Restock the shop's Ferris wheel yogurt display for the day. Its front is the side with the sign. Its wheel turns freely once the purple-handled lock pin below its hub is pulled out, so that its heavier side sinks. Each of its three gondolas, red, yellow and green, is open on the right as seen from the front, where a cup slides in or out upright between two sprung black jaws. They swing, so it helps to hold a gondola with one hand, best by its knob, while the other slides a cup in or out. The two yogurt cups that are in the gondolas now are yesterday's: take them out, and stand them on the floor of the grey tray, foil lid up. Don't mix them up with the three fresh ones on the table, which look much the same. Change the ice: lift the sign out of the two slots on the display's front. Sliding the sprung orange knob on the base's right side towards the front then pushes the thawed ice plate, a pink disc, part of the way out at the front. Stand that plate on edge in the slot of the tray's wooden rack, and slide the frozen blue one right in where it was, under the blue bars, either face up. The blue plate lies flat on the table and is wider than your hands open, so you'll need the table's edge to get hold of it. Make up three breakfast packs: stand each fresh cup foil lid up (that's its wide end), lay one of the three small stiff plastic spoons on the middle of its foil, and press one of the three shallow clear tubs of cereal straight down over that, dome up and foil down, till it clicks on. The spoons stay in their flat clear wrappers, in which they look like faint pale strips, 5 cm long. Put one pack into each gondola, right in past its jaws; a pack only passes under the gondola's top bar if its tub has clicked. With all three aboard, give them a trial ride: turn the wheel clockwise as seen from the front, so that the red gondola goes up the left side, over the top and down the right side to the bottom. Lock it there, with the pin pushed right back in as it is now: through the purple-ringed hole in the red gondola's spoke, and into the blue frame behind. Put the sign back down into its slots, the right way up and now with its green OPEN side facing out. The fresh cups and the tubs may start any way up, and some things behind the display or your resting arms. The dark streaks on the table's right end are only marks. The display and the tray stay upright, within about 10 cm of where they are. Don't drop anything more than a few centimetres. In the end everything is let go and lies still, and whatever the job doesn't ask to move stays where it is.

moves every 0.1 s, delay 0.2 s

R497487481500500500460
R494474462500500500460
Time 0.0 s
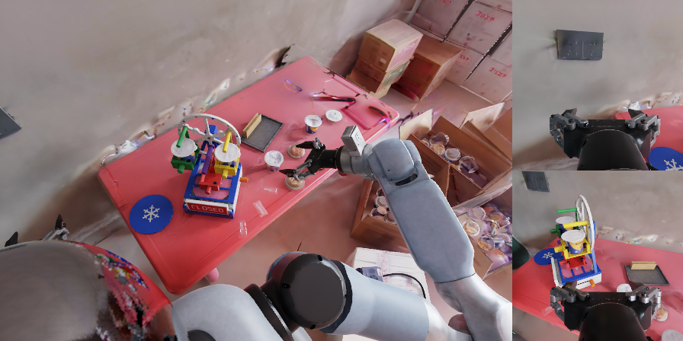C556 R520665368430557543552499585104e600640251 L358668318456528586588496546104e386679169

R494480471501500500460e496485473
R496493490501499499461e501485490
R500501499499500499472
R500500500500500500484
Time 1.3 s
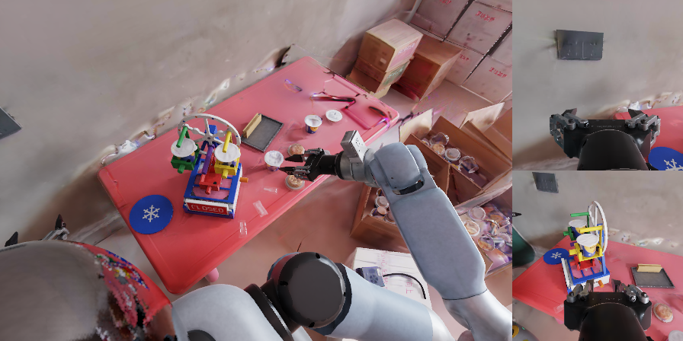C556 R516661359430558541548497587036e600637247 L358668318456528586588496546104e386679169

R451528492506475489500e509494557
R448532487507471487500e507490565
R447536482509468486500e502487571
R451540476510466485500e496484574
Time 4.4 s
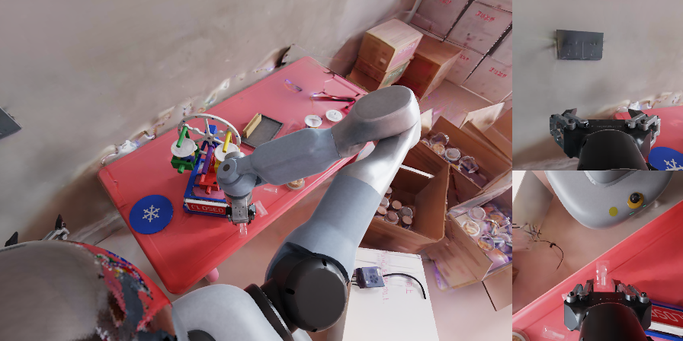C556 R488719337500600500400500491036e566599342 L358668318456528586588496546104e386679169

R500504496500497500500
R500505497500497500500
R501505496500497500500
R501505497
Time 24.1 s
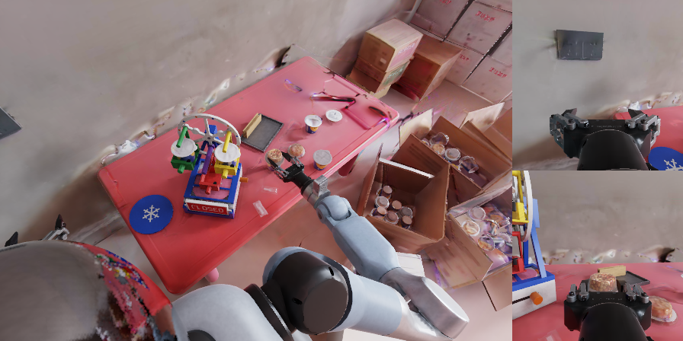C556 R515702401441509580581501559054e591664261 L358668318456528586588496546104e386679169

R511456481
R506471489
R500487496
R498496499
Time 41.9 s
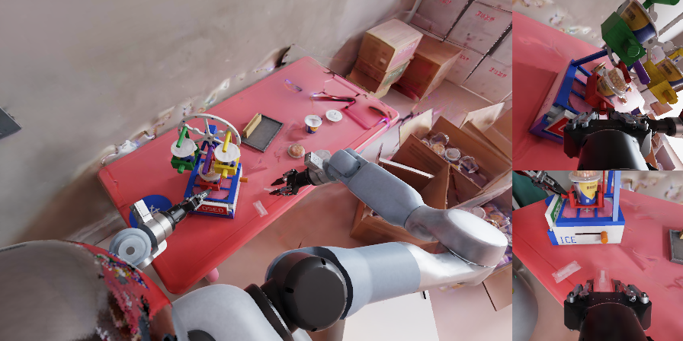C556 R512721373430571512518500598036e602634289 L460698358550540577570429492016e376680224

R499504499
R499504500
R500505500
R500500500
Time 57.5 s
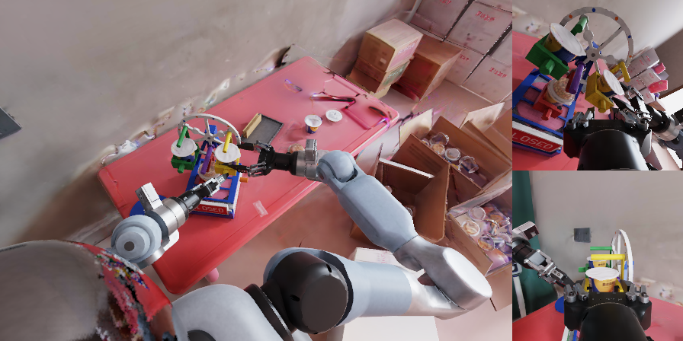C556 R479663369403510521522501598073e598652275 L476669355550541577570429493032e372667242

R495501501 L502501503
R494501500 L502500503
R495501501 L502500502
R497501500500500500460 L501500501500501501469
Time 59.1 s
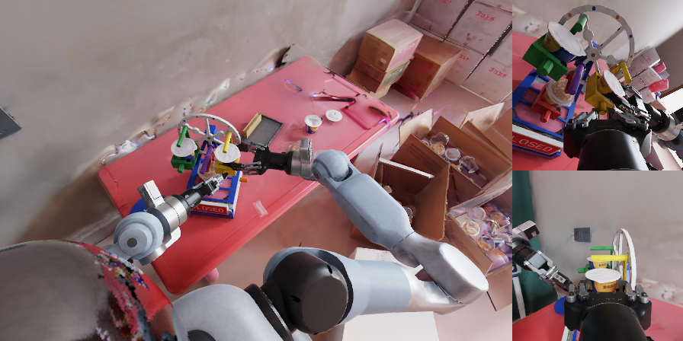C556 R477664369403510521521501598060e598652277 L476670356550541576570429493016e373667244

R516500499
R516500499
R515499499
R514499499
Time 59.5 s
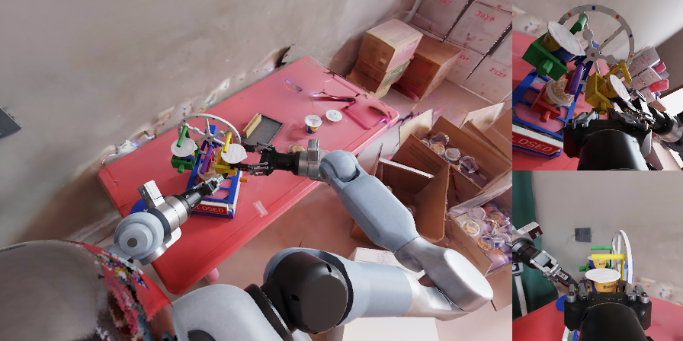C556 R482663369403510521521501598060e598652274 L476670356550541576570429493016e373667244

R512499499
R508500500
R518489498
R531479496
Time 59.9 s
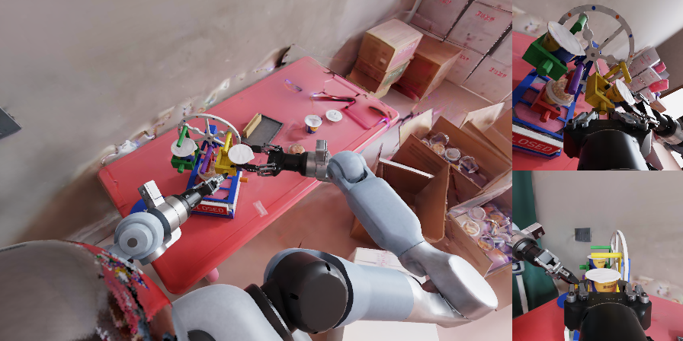C556 R487663368403511521521501598059e598651271 L476670356550541576570429493016e373667244

R524485500
R509496502
hold
hold
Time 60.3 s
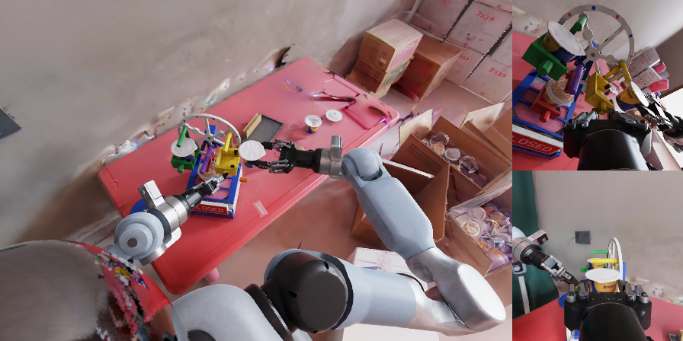C556 R494658367403510521521501598059e599650267 L476670356550541576570429493016e373667244

R502502505500502501490e499502499
R505507521500507502490e496508502
R510514544500514502490e492517506
R515523562500519503490e488524512
R520531575499523504490e485529517
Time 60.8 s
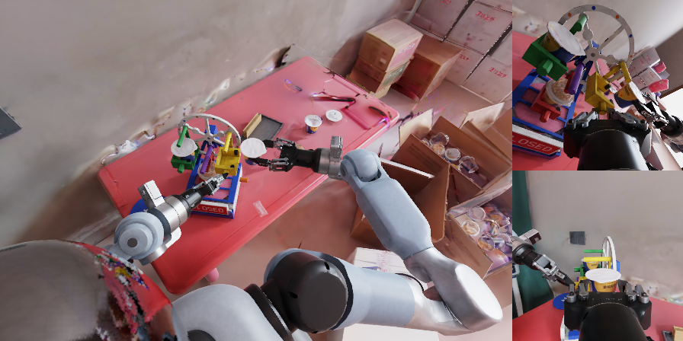C556 R496660373404509528528501596059e598653268 L476670356550541576570429493016e373667244

R523540583498525504490e481532521
R524545586498527503490e477534526
R523550584498527502490e474533529
R519551578498526501490e471531532
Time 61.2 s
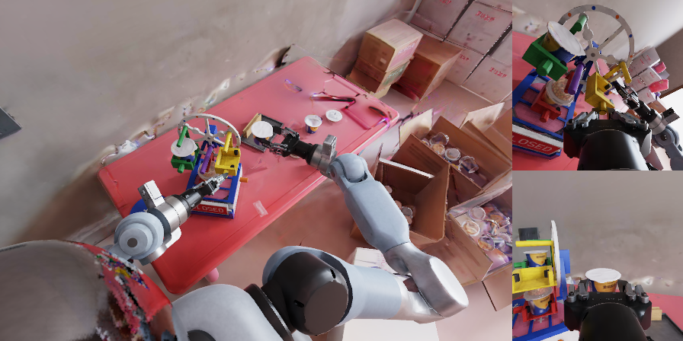C556 R504674405419506558558504581059e591664275 L476670356550541576570429493016e373667244

R516550573498525500490e470527534
R511545564498523499490e470522535
R508538554499520498490e471518534
R505530545500517497490e473513531
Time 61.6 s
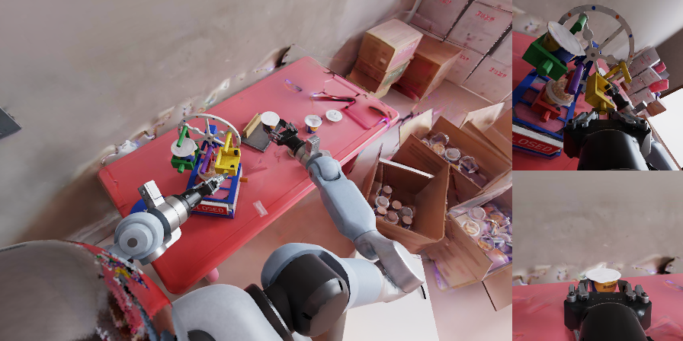C556 R511694436446508584584506554059e580675287 L476670356550541576570429493016e373667244

R503522535500513497490e477509526
R501513525500509497490e483506520
R501506515500506498490e490503512
R500502506e496501505
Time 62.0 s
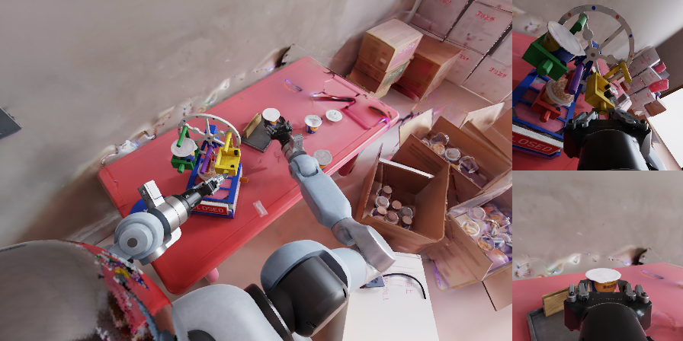C556 R513705453466510594594502533059e571680298 L476670356550541576570429493016e373667244

hold
hold
hold
hold
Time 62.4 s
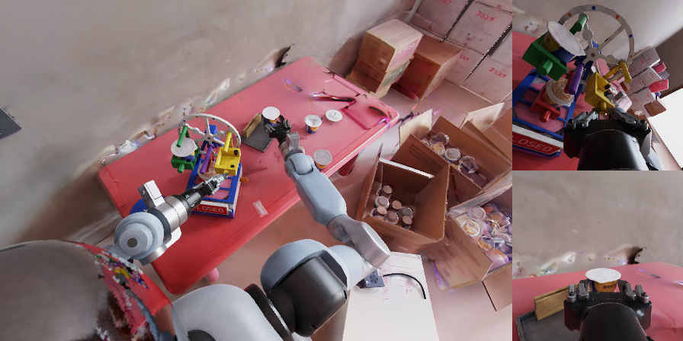C556 R513706455470511595595501530059e568681301 L476670356550541576570429493016e373667244

R500506500 L500499500
R500512500 L500499499
R499516500
R500510500
R500506500
R500504500
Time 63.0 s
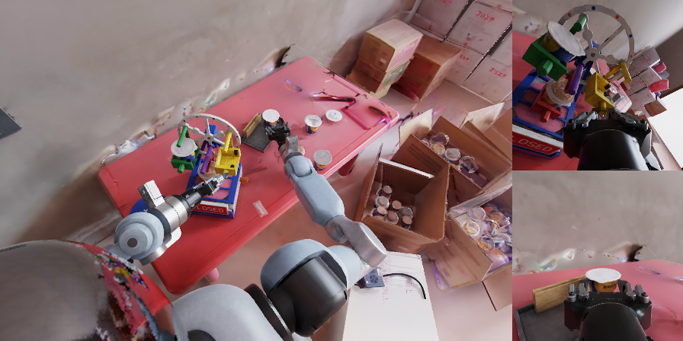C556 R513710455470511595595501530059e567682301 L476670356549541576570429493016e373667244

R499504500500500500519
R499504499500500500519
R499503499500500500517
R500502499500500500505
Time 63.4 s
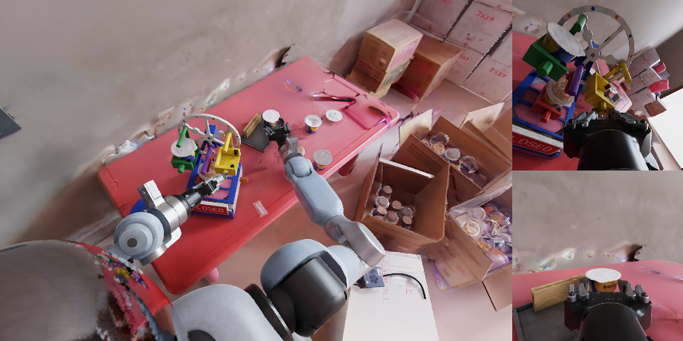C556 R514711456470510595596501530066e566682301 L476669356549541577570429493016e373667244

hold
R500502500
R501502500
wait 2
R502501493
R503500488
R504499485
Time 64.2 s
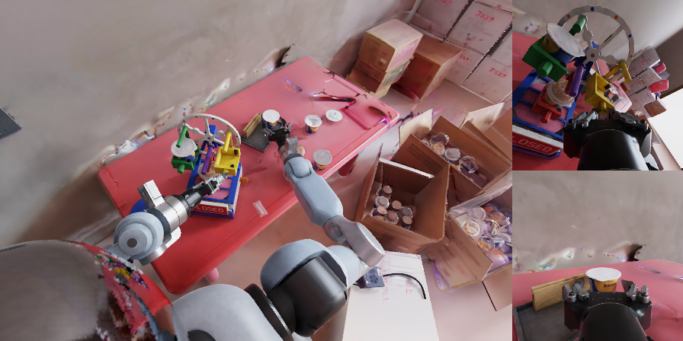C556 R514712455471510595596501530077e566683301 L476669356549541577570429493016e373667244

R504498486
R504499487
R503498489
R503498490
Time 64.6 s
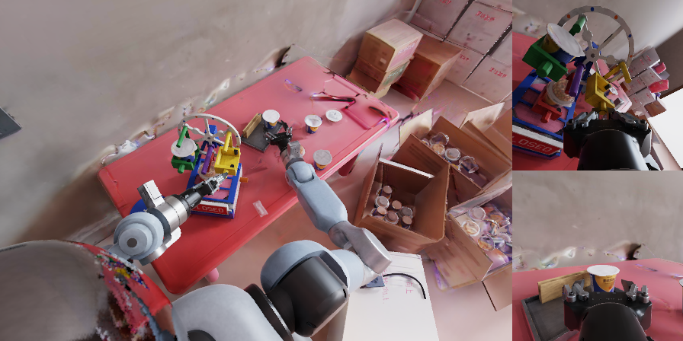C556 R515712450470510595596501530077e569682297 L476669356549541577570429493016e373667244

R502499493 Le496495500
R502498494 Le496495500
R501496494
R502496494 L501502499
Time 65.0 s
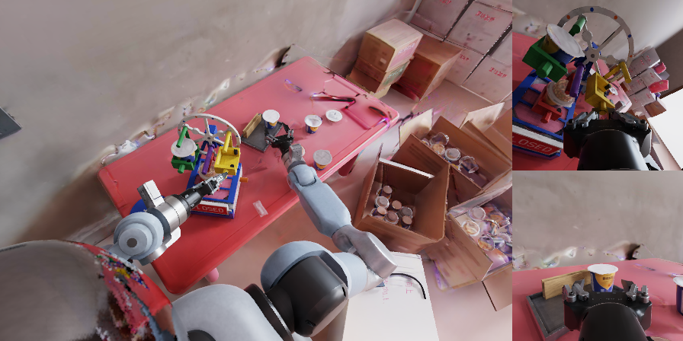C556 R516711447470510595595500530077e572681294 L476669356549541577570429493016e372666244

R502496495 L501502499
R502496495
R501496496
R501497496
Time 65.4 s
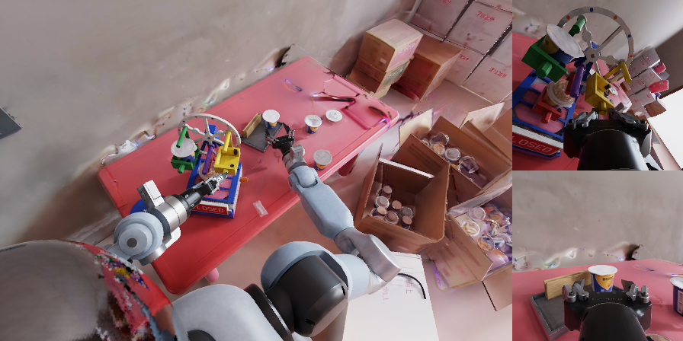C556 R517710445470510595596501530077e573681292 L476669356549541577570429493016e372665244

R502497496
R502497496
R502496496
R502496496
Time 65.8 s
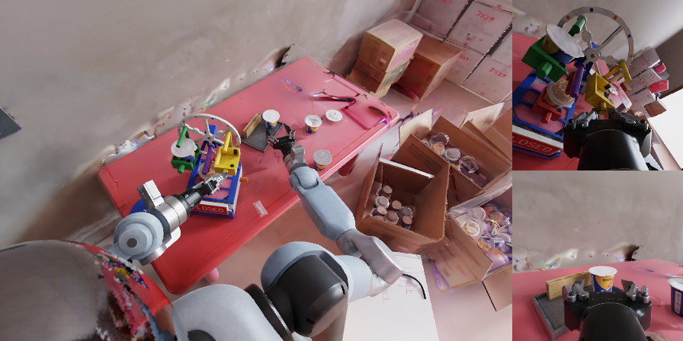C556 R517709443470510595596501530077e574680290 L476669356549541577570429493016e372665244

R502497496
R501498497
R500497498
R500495499
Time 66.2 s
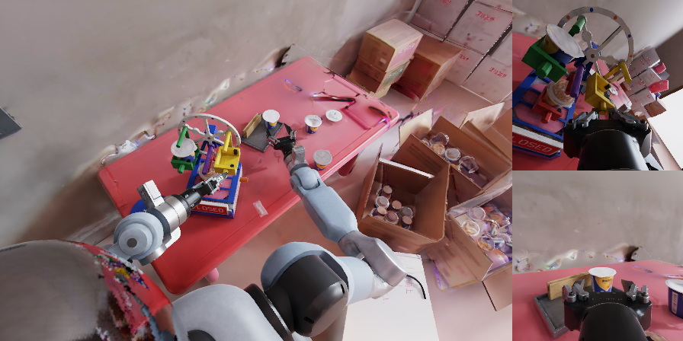C556 R518707442470510595596501530077e575680289 L476669356549541577570429493016e372665244

R501495500
R501497500
Le497496500
Le497496500
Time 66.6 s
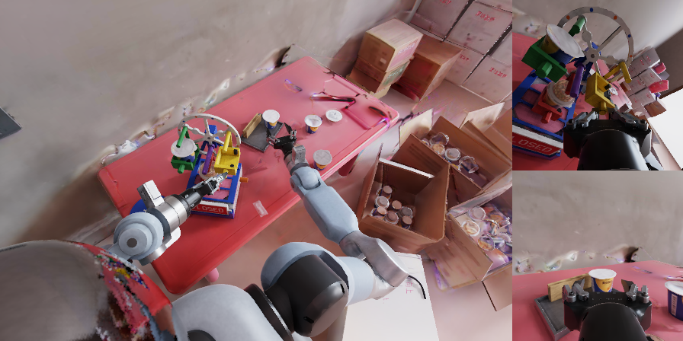C556 R518706441470510595596501530077e576679289 L476669356549541577570429493016e372665244

hold
hold
hold
hold
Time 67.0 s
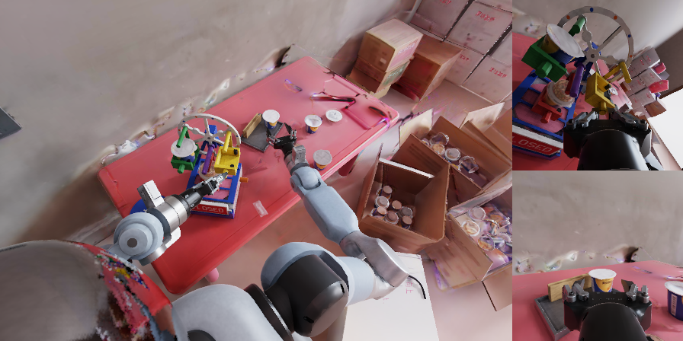C556 R518706441470510595596501530077e576679288 L476669356549541577570429493016e371664244

hold
R501501499499501500500e499501499
R502504497499504501500e496505495
R504507492498509501500e491511490
R505511486496514501500e486515484
R505509480496516502500e483518481
R508507474496518502500e480519478
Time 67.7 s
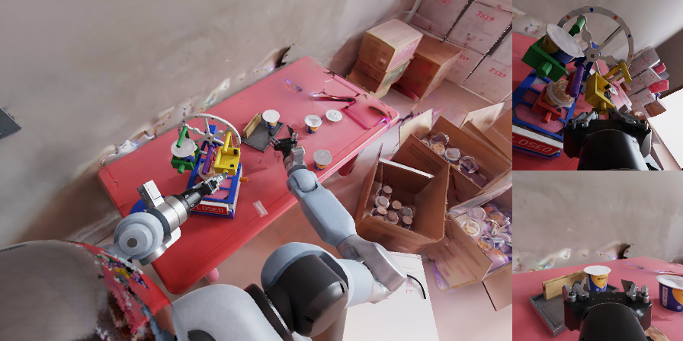C556 R521708440481513597598502519077e574682286 L476669356549541577570429493016e371664244

R512504469496520501500e478519476
R514500464496521501500e476518476
R515497461496520500500e476516476
R515493462497518500500e478514478
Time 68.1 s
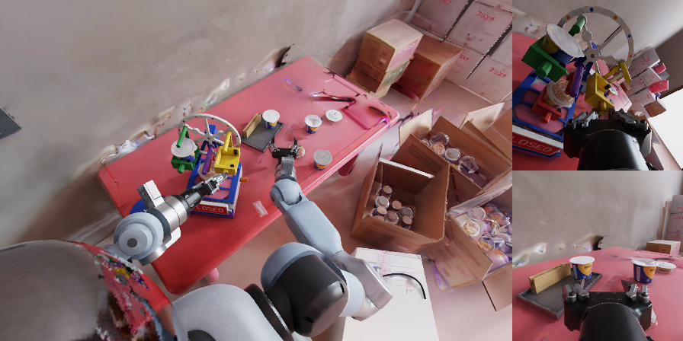C556 R528712429510519598599503490077e566689277 L476669356549541577570429493016e371664244

R514492465498516500500e481511482
R511493471498512500500e485508486
R505496482499507501500e490505491
R501497493e496502497
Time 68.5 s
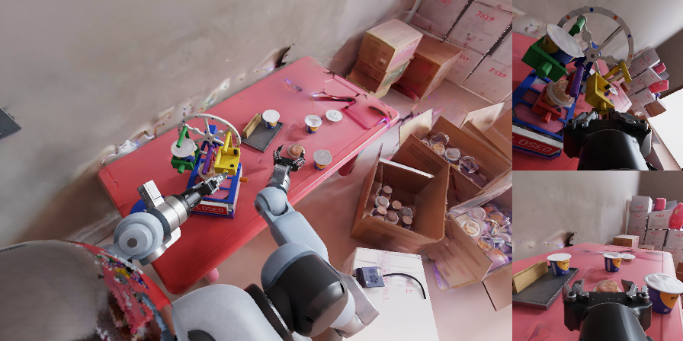C556 R536710414534523591593501464077e558694269 L476669356549541577570429493016e371664244

hold
hold
hold
hold
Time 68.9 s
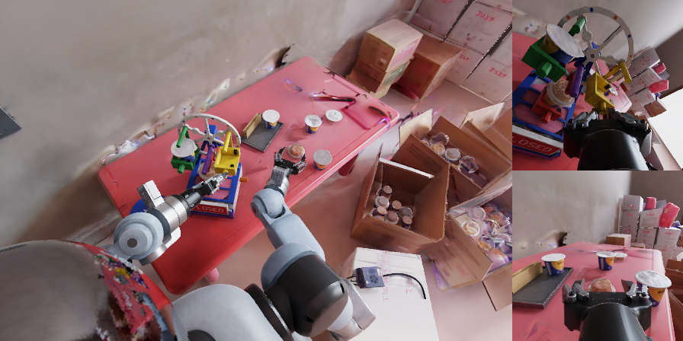C556 R536709411538524589592501460077e556695267 L476669356549541577570429493016e371664244

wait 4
R501505503
R503510506
R504514508
R504514508
R504514508
R504514508e504498508
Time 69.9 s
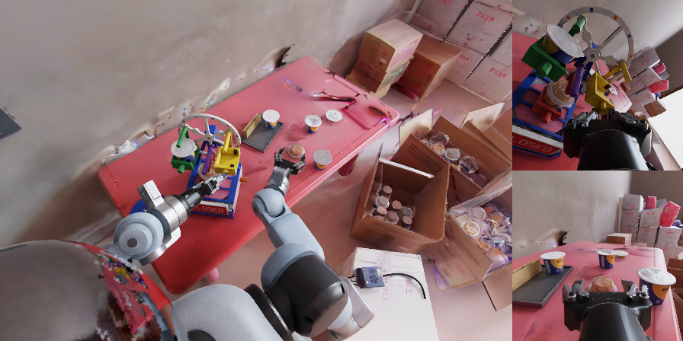C556 R537712413538524589592502460077e556695268 L476669356549541577570429493016e371664244

R504512508e504498509
R504510505
R503508506
R503506507
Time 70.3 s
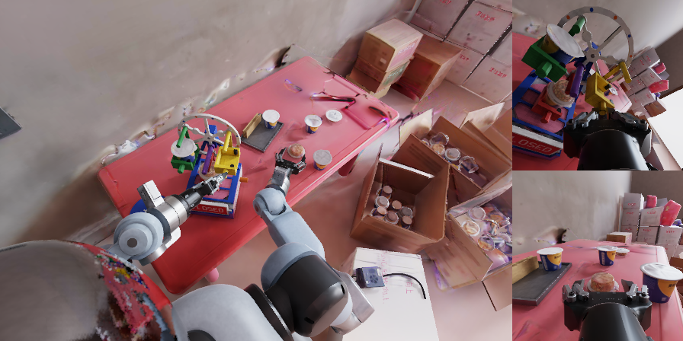C556 R538716416538524589592502460077e556695271 L476669356549541577570429493016e371664244

R504504508
R504504507
R504504507
R504504506
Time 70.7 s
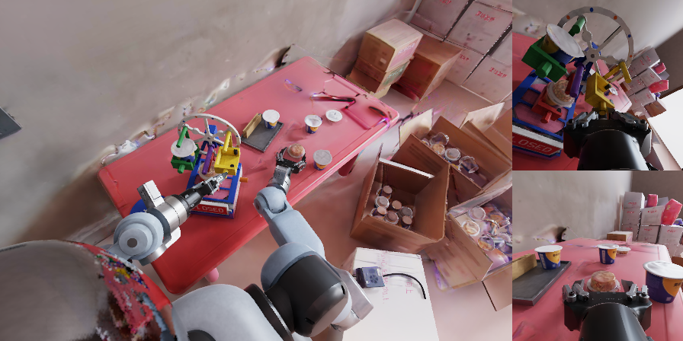C556 R539718419538524589592501461077e556695273 L476669356549541577570429493016e371664244

R503502504500500499460
R502501502500500499460
R501501501500500500460
R501501500499500500460
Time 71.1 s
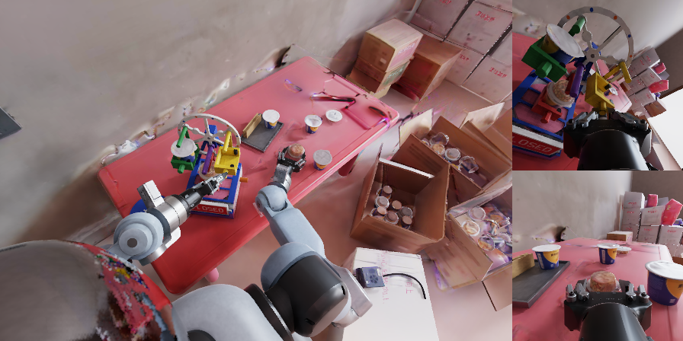C556 R540719421538524589592501460061e556695274 L476669356549541577570429493016e371664244

R501501500499500500460
R501501500500500500460
R501490500
R501479500
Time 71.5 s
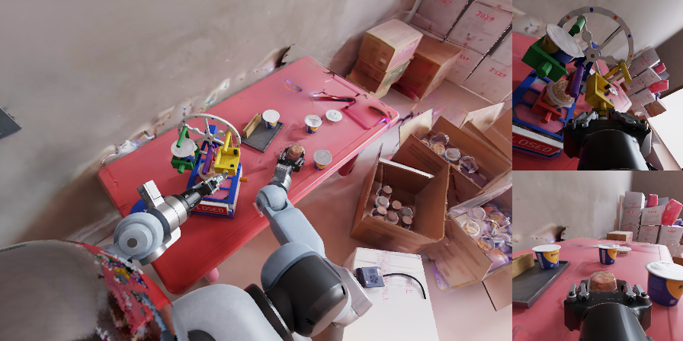C556 R540719421538524589592501460055e556695274 L476669356549541577570429493016e371664244

R501482501
R501492501
hold
hold
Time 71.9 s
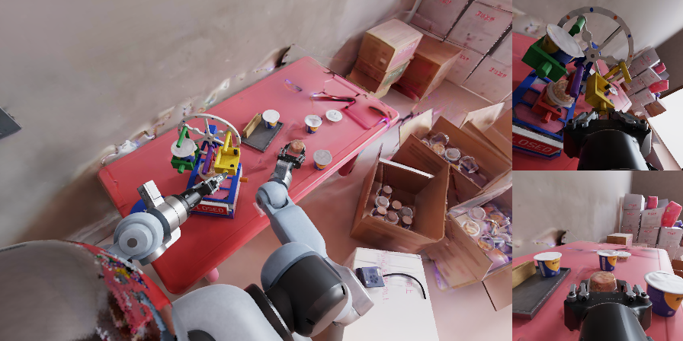C556 R540714421538523589592501461055e557695275 L476669356549541577570429493016e371664244

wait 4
R510490509e502499506
R526470525e504497516
R531460531e504496520
R518473518e502498513
R503494504
